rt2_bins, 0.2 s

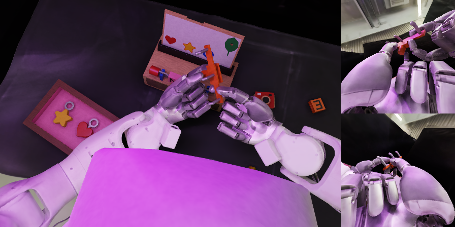R 405 -23 230, 16 81 57, -16 -55 82, 10, tips -43 -86 194, -41 -102 193, -26 -77 97, -6 -78 92, 12 -86 82. L 434 2 227, 15 -50 86, 68 -58 -45, 32, tips -48 76 195, -45 118 196, -27 81 94, -5 83 90, 13 89 80. Camera 174 24 794, 27 6 -96, 21 -98 0

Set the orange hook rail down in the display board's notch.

0 128 128 128 128 128 128 255 128 128 128 128 128 128 128 128 128 128 128 128 128 128 128 128 128 129 128 128 128 255 131 135 126 130 122 126 128 128 128 128 128 128 128 128 128
